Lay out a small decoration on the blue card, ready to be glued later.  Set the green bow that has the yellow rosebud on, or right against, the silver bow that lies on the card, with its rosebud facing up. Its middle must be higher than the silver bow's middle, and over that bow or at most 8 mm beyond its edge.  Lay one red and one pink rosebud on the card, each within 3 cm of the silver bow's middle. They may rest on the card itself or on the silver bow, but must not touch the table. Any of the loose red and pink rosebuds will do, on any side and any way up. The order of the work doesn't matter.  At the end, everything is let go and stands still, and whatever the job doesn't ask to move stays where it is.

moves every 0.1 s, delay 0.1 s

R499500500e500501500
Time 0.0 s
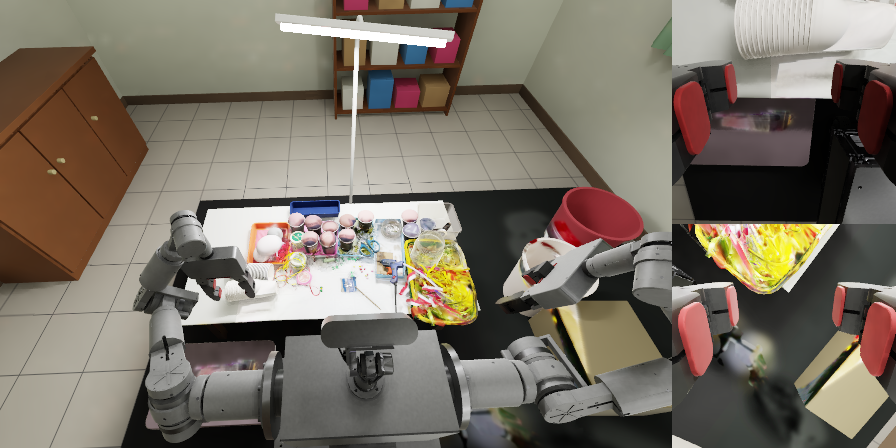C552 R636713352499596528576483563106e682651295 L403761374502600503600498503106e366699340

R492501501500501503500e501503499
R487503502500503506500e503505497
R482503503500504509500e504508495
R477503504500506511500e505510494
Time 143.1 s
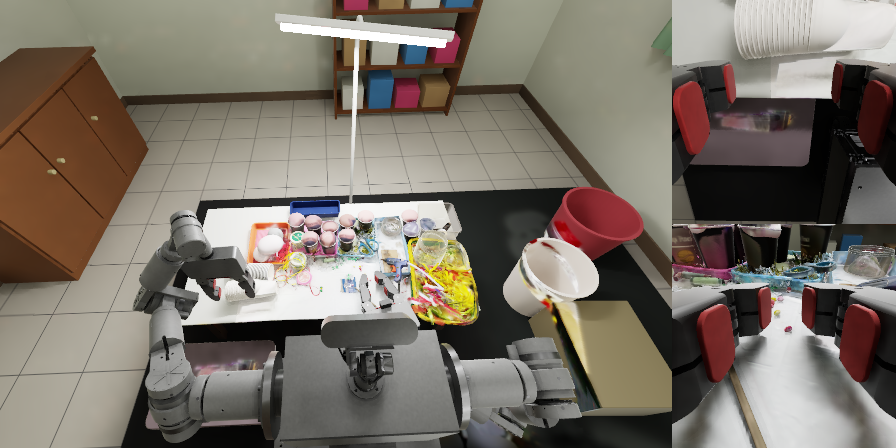C552 R533785403476525594597499525029e624763273 L403761374502600503600498503106e366699340

R500501498500500500508e495498486
R501501497
R501500497
hold
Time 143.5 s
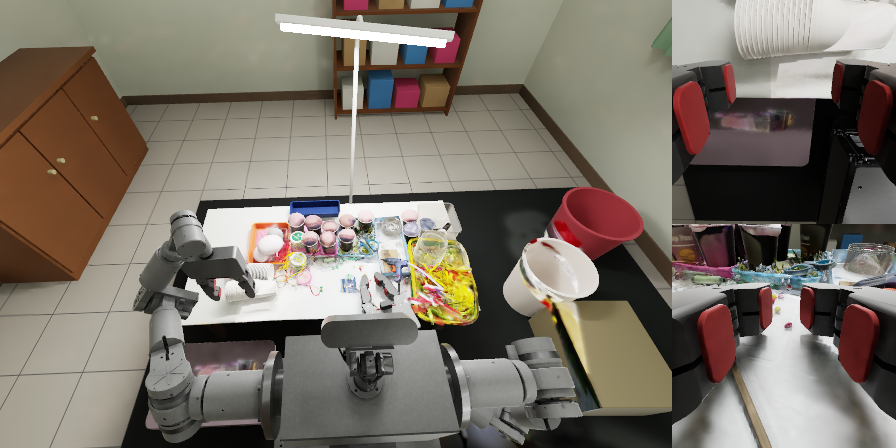C552 R534786402476525594597500525029e624762270 L403761374502600503600498503106e366699340

R500500500500500500512
hold
hold
R500500500500500500506
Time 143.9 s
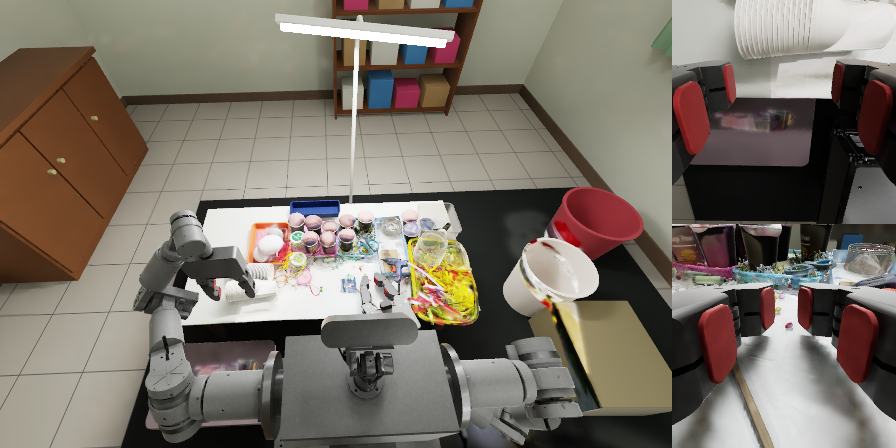C552 R533786402476525594597500525032e624762270 L403761374502600503600498503106e366699340

R500500500500500500511
hold
hold
R500500500500500500509
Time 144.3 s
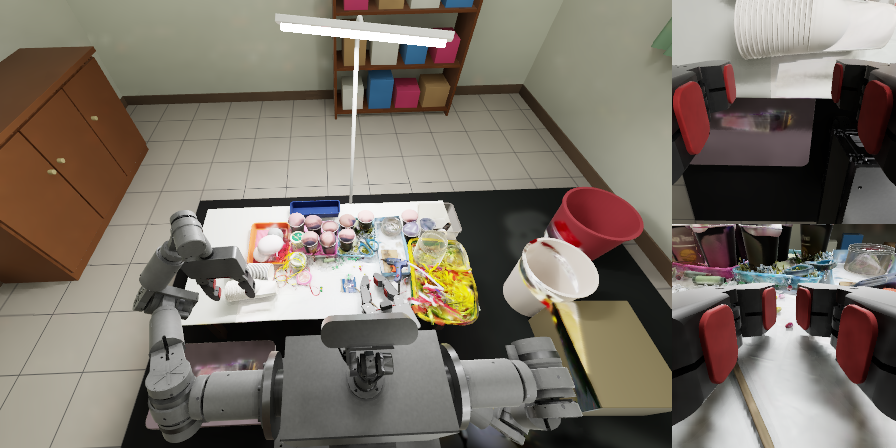C552 R533786402476525594597500525038e624762270 L403761374502600503600498503106e366699340

R500500500500500500509
hold
hold
R500500500500500500508
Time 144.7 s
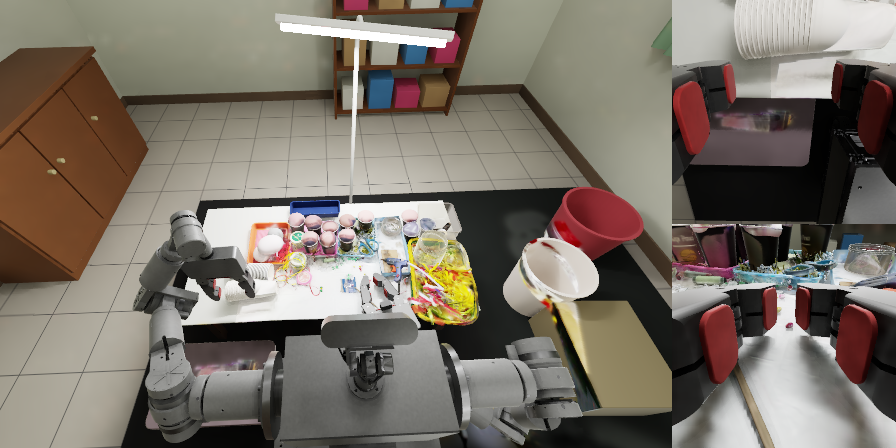C552 R533786402475525594597500525045e624762270 L403761374502600503600498503106e366699340

R500500500500500500505
hold
hold
R500500500500500500512
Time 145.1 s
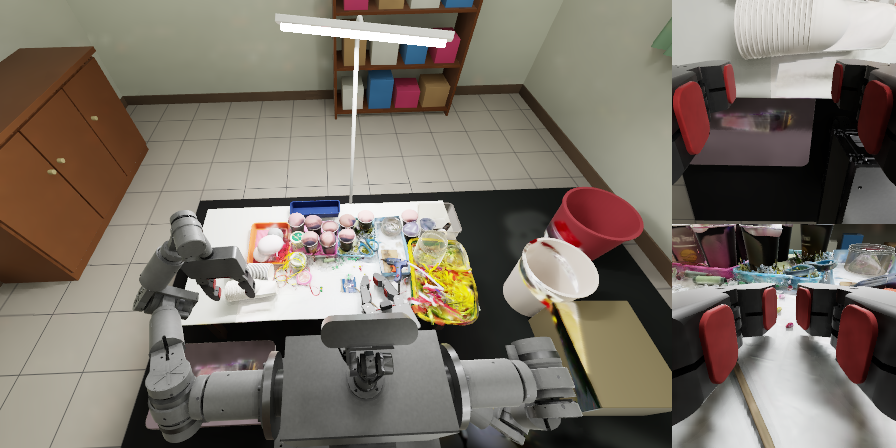C552 R533786402475525594597500525048e624762270 L403761374502600503600498503106e366699340

hold
hold
R500501500500500500507
R500500500500500500510
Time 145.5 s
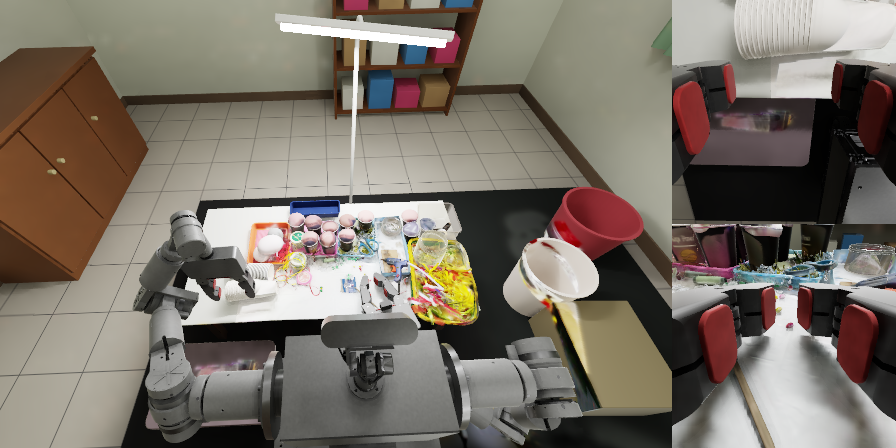C552 R533785402475525594597500525048e624762270 L403761374502600503600498503106e366699340

hold
hold
R500500500500500500509
R500500500500500500508
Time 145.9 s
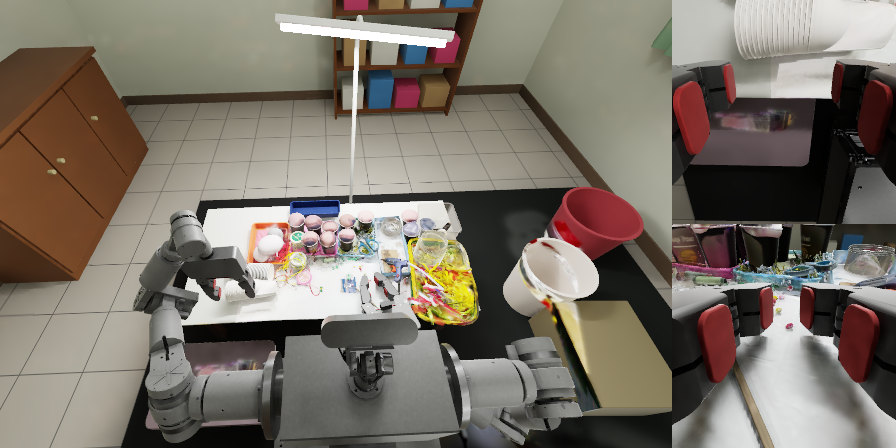C552 R533785402475525594597500525048e624762270 L403761374502600503600498503106e366699340

hold
hold
R500500500500500500509
R500500500500500500505
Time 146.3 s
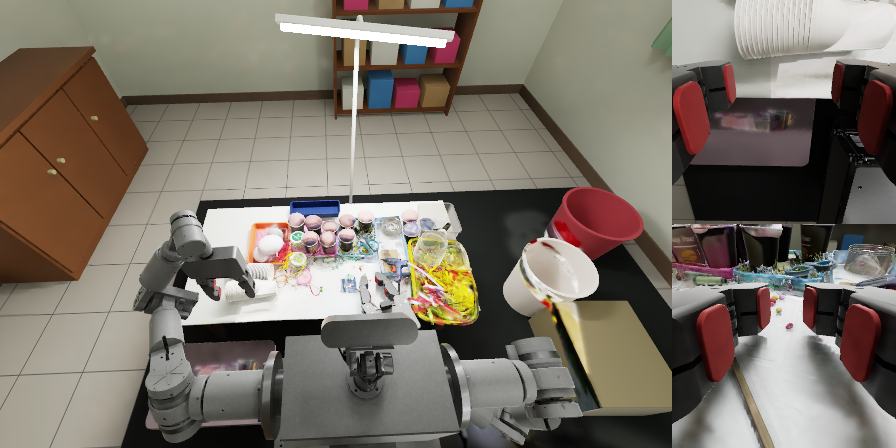C552 R533785402475525594597500525048e624762270 L403761374502600503600498503106e366699340

hold
hold
R500500500500500500512
hold
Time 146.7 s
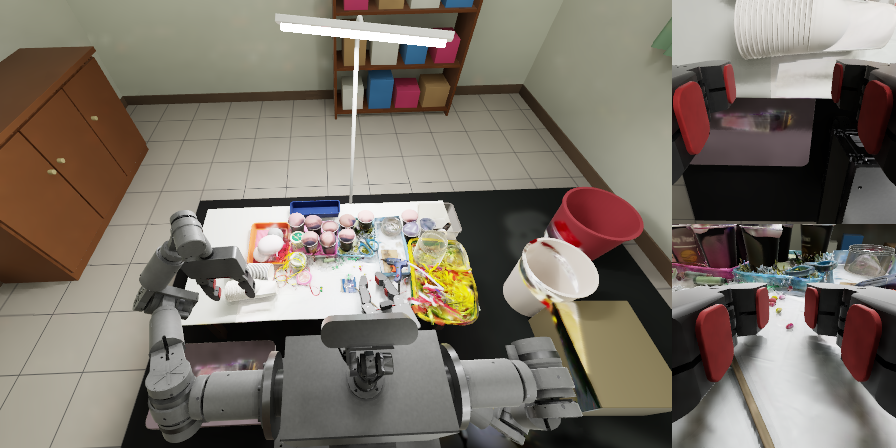C552 R533785402475525594597500526047e624762270 L403761374502600503600498503106e366699340

hold
R500500500500500500507
R500500500500500500509
hold
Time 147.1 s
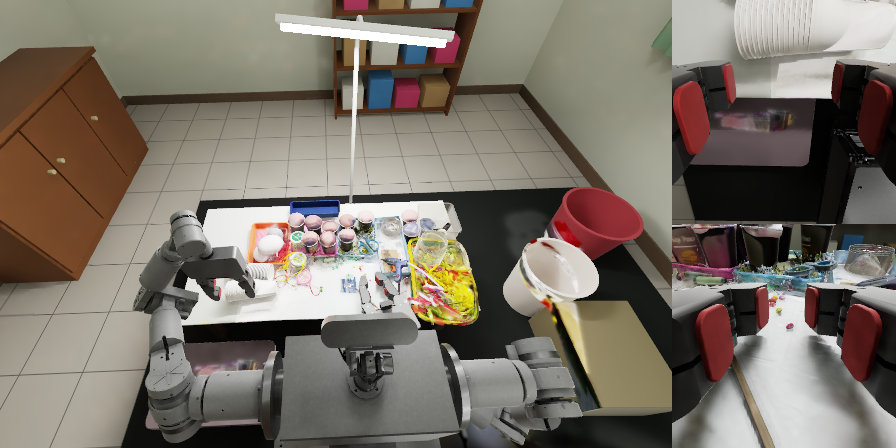C552 R533785402475525594597500526045e624762270 L403761374502600503600498503106e366699340

hold
R500501500500500500510
R500500500500500500507
hold
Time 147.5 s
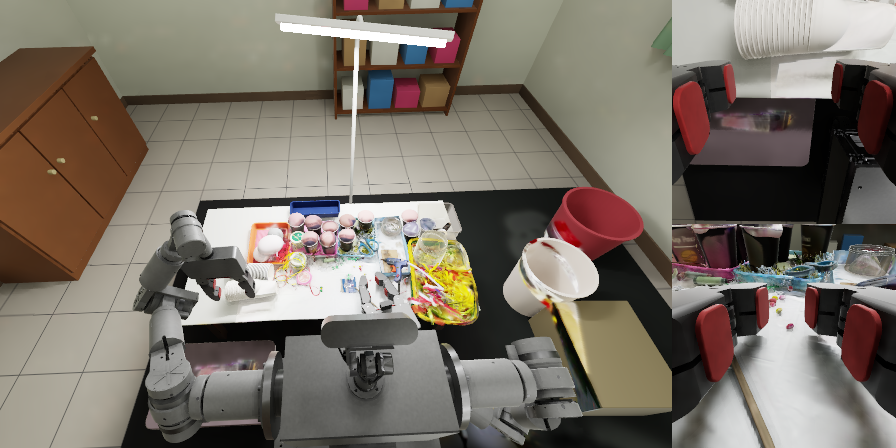C552 R533785402475525594597500526041e624762270 L403761374502600503600498503106e366699340

hold
R500500500500500500509
R500500500500500500505
hold
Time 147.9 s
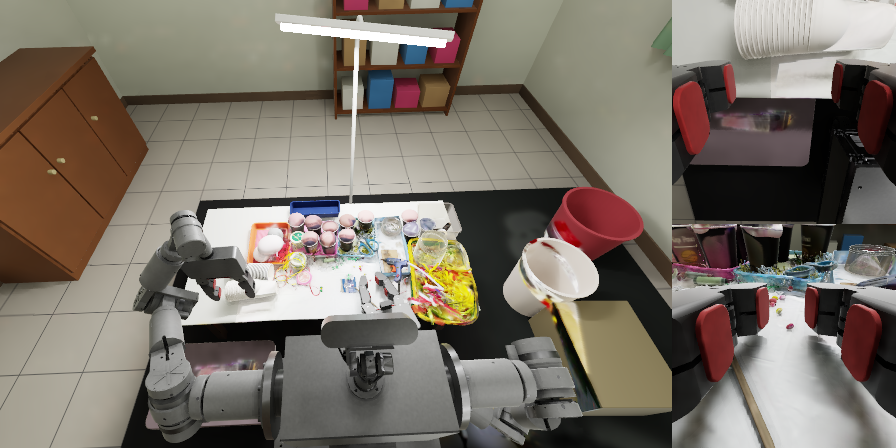C552 R533785402475525594597500526038e624762270 L403761374502600503600498503106e366699340

hold
R500500500500500500512
hold
hold
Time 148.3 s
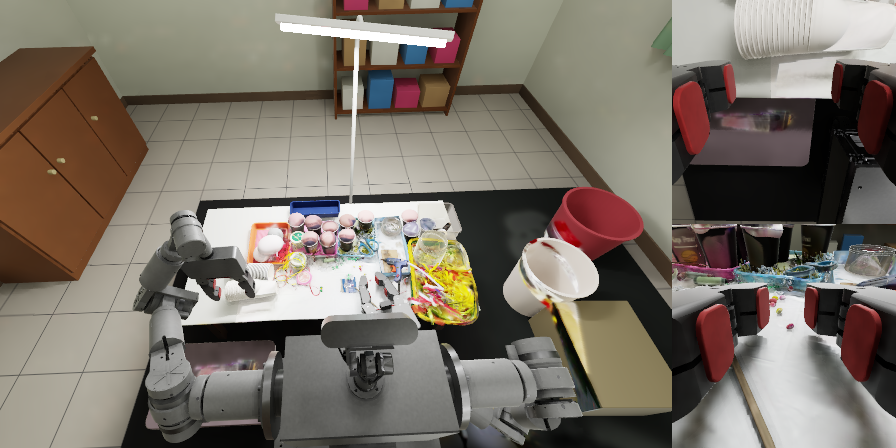C552 R533785402475525594597500526034e624762270 L403761374502600503600498503106e366699340

R500500500500500500507
R500500500500500500509
hold
hold
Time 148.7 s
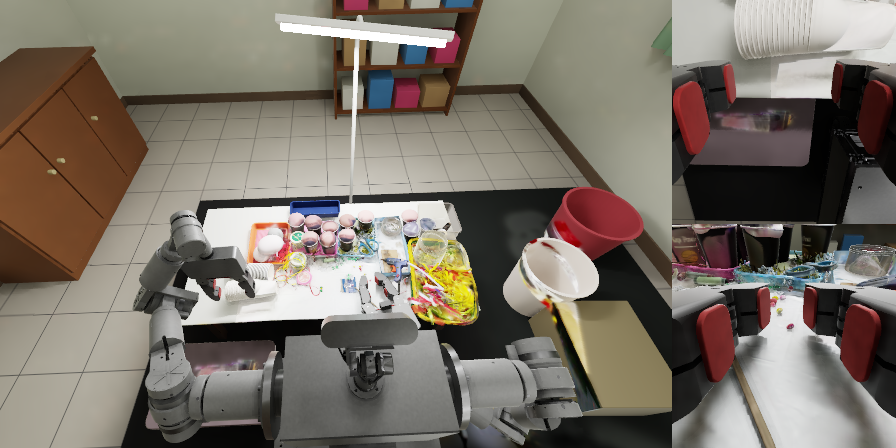C552 R533785402475525594597500526030e624762270 L403761374502600503600498503106e366699340

R500500500500500500510
R500500500500500500507
hold
hold
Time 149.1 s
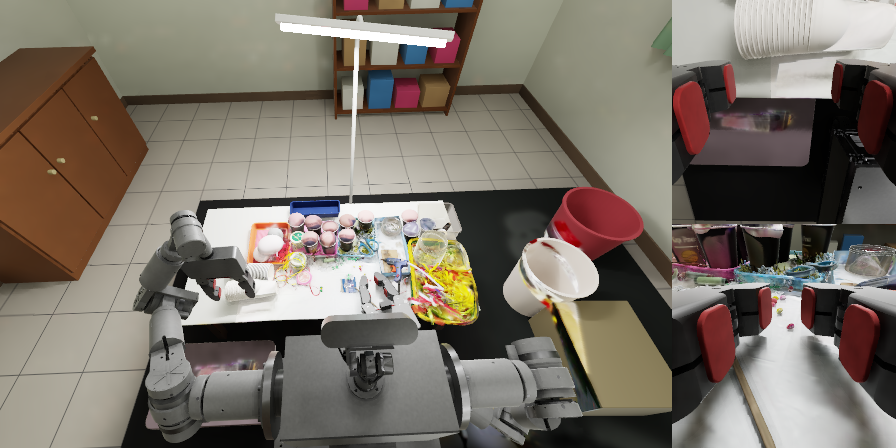C552 R533785402475525594597500526029e624762270 L403761374502600503600498503106e366699340

R500500500500500500509
hold
hold
hold
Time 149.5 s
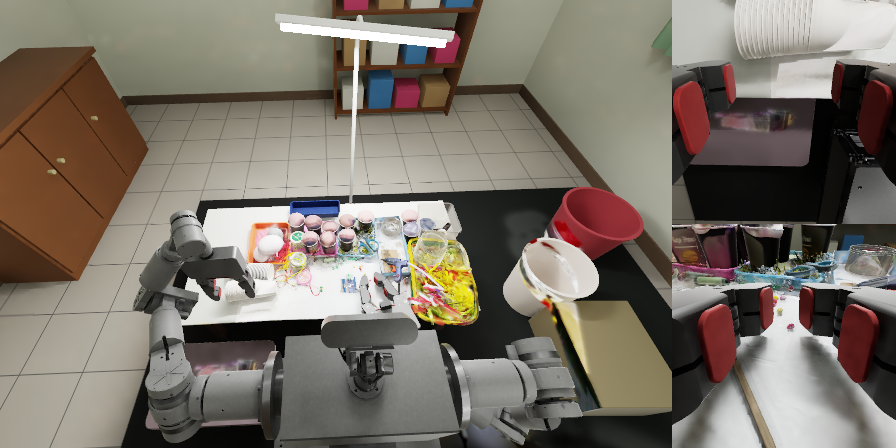C552 R533785402475525594597500526031e624762270 L403761374502600503600498503106e366699340

R500500500500500500512
hold
hold
R500500500500500500507
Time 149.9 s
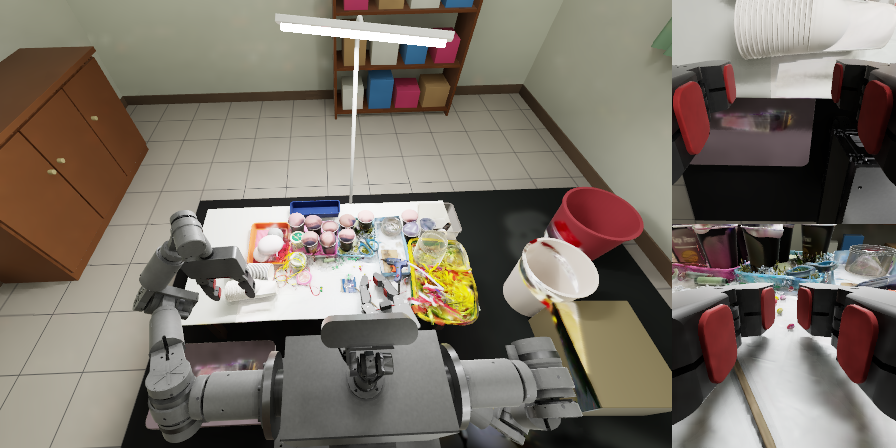C552 R533785402475525594597500526036e624762270 L403761374502600503600498503106e366699340

R500500500500500500509
R500501501
R501502501
R501501501500500500509
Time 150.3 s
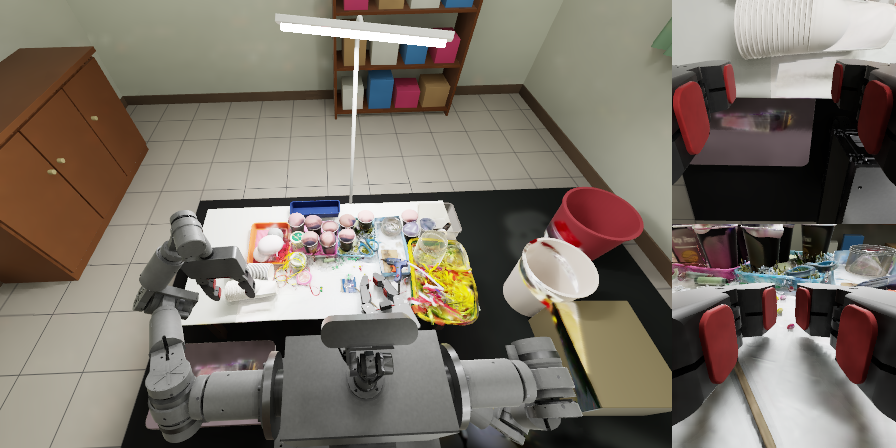C552 R533785402475525594597500526042e624762270 L403761374502600503600498503106e366699340

R501501502500500500506
R501502502
R501502502
R501502502500500500511e497499496
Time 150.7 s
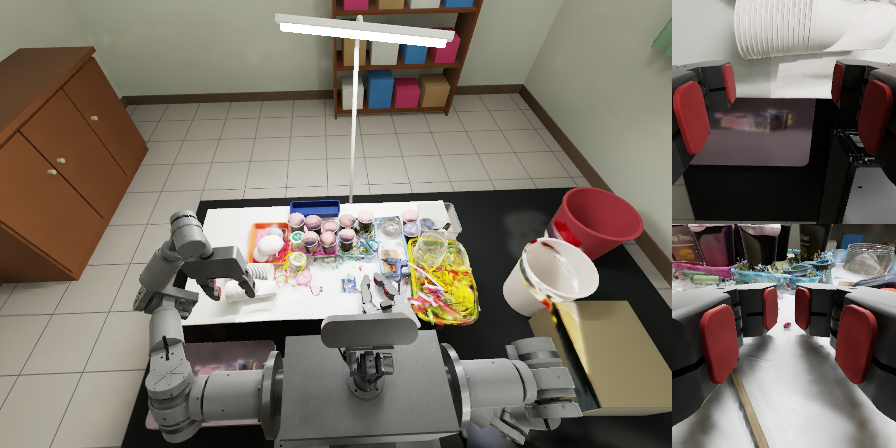C552 R534786402476525594597499525045e624762270 L403761374502600503600498503106e366699340

R500502502e497499495
R500502502
R501501502500500500505
R501501502500500500512
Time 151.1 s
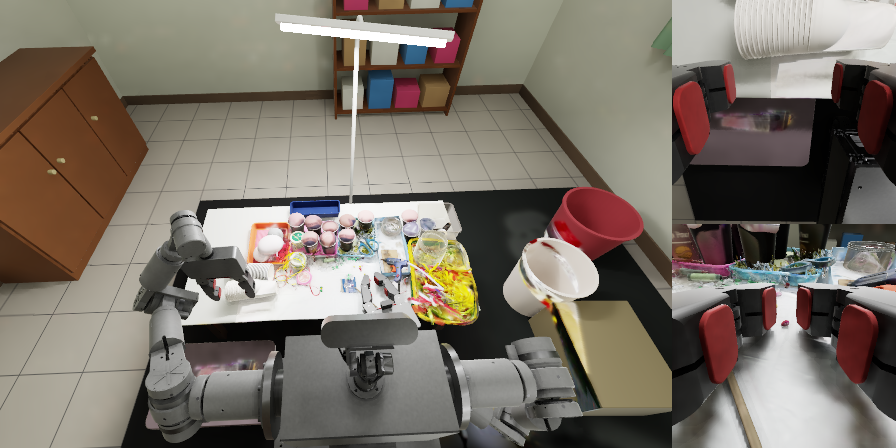C552 R534787403476525594597500525048e624762269 L403761374502600503600498503106e366699340

R501502502
R501502502
R501501501499500500508
R500502501499500500509
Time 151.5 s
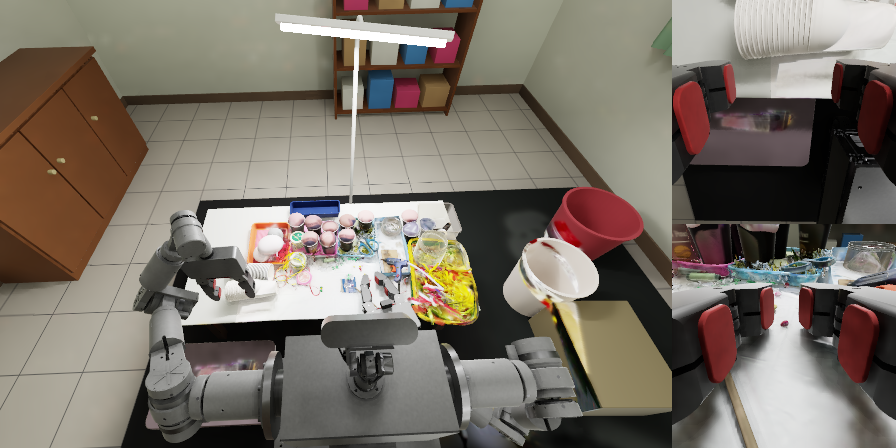C552 R534787404476526594597499525048e624762269 L403761374502600503600498503106e366699340

R500503501
R500502500
R500501500500500500509e497499494
R500501501500500500506e497499494
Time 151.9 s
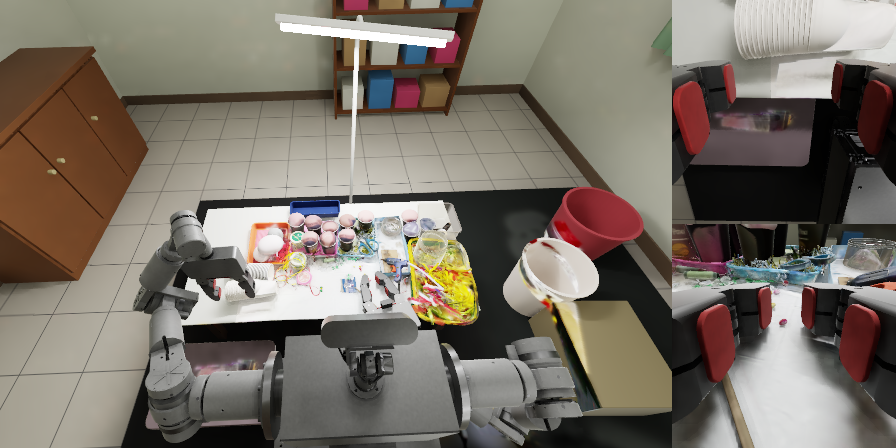C552 R534788404475526593597500526048e624762269 L403761374502600503600498503106e366699340

R500503500
R500502500
R500502500500500500511
R500503500
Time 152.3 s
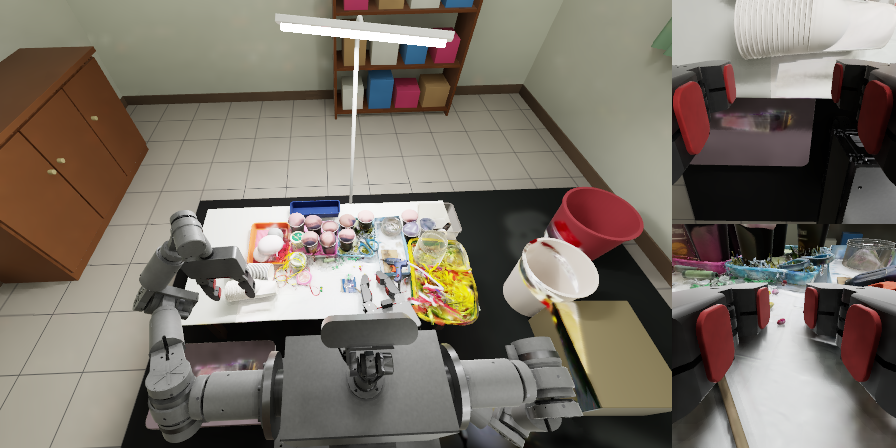C552 R535789405476526594597499525046e623762268 L403761374502600503600498503106e366699340

R500502500
R500502500500500500506
R500503500500500500509
R500503500
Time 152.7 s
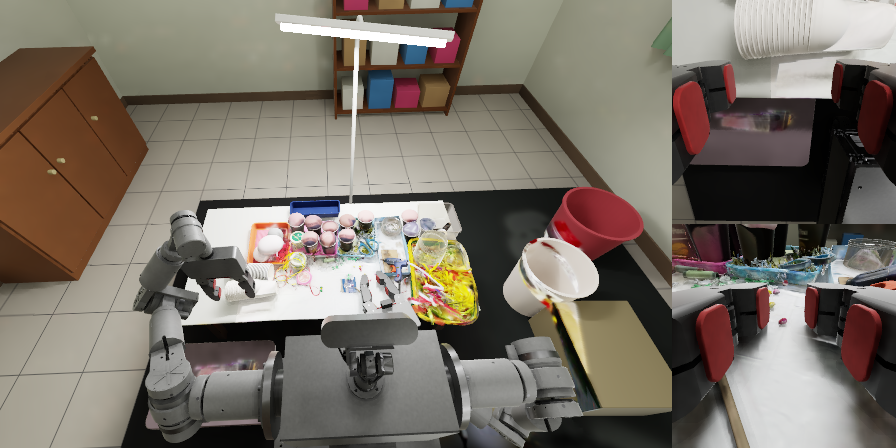C552 R534789405475525594597500526041e623762268 L403761374502600503600498503106e366699340

R501503500
R500503500
R500500500
R500500500
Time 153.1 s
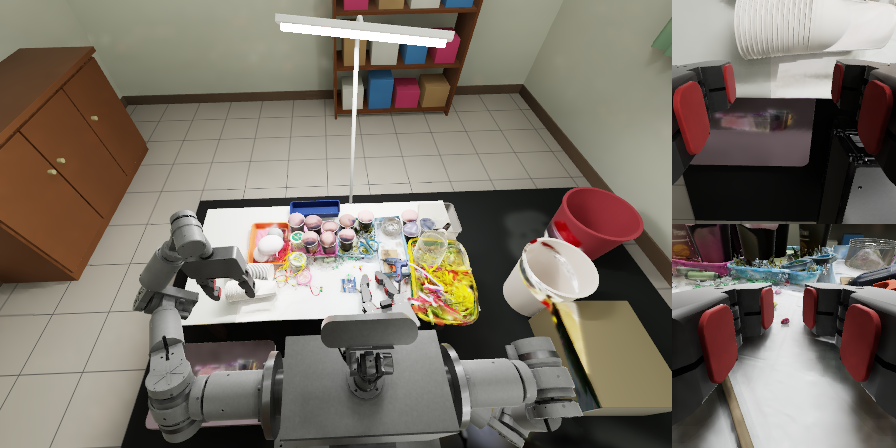C552 R534789405475525594597500526041e623762268 L403761374502600503600498503106e366699340

hold
R500500500
R501499499
hold
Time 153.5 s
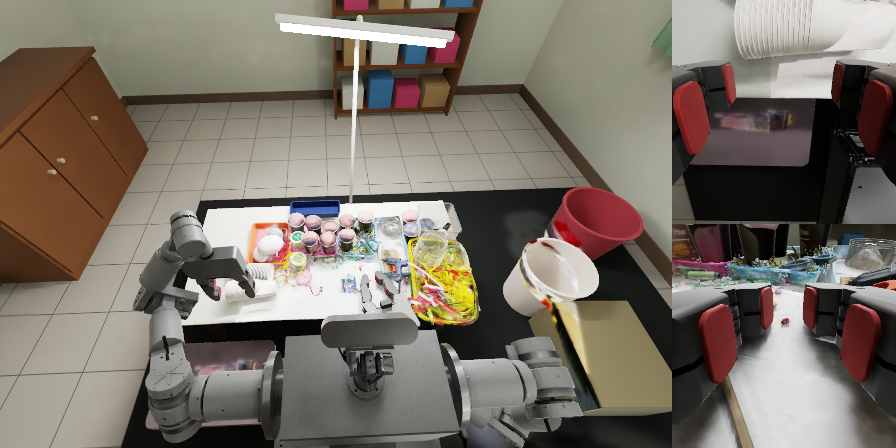C552 R534789404475525594597500526041e623762268 L403761374502600503600498503106e366699340

hold
hold
R500501500500500500508
hold
